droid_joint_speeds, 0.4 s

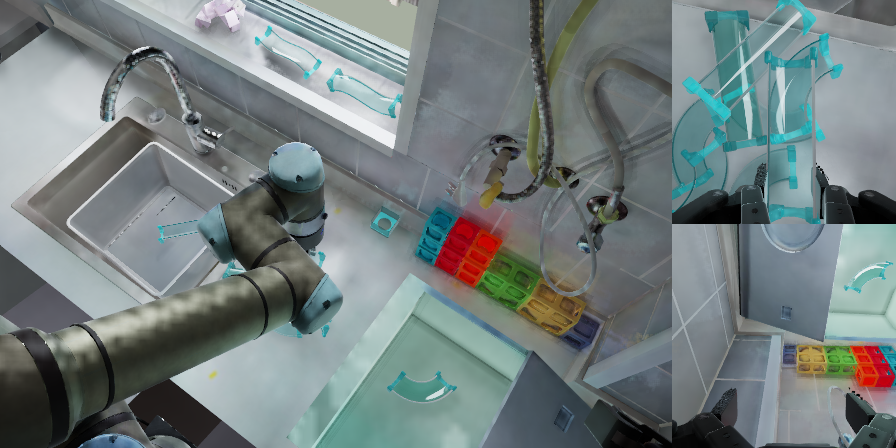R joints 44 -126 109 -96 -71 -42, 377 -285 628, 48 -3 -87, 1 100 -3, 88. L joints 75 -85 123 -128 -91 64, 458 221 283, 0 0 -100, 98 20 0, 38. Camera 166 -47 1156, 39 27 -88, 56 -83 0

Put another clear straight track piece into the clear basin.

[0.00, 0.00, 0.00, 0.00, 0.00, 0.00, 0.00, 0.00, -0.15, -0.14, 0.29, 0.00, 0.00, 1.00]
